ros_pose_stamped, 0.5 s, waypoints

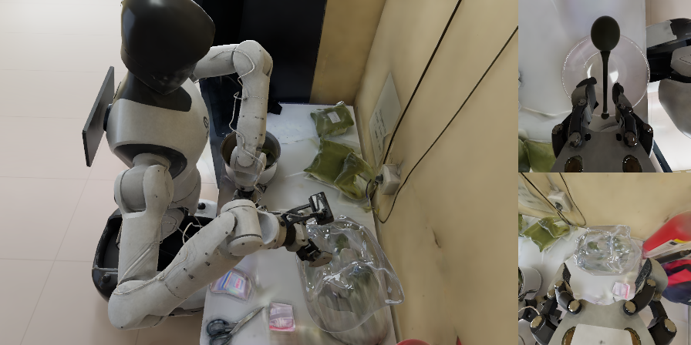R 461 -353 365, 80 21 -57, 24 -97 -1, 120. L 244 -146 79, -8 -32 -94, -97 25 0, 27. Camera 311 -726 1147, -1 59 -81, 100 3 1
right_pose: {position: {x: 0.4614, y: -0.3531, z: 0.3653}, orientation: {x: -0.879, y: -0.107, z: -0.460, w: 0.061}}
right_gripper: {position: 0.1202}
left_pose: {position: {x: 0.2435, y: -0.1462, z: 0.0789}, orientation: {x: 0.604, y: -0.779, z: 0.103, w: 0.132}}
left_gripper: {position: 0.0266}

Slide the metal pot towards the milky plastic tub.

left_pose: {position: {x: 0.2433, y: -0.1445, z: 0.1096}, orientation: {x: 0.604, y: -0.779, z: 0.104, w: 0.134}}
left_gripper: {position: 0.0299}
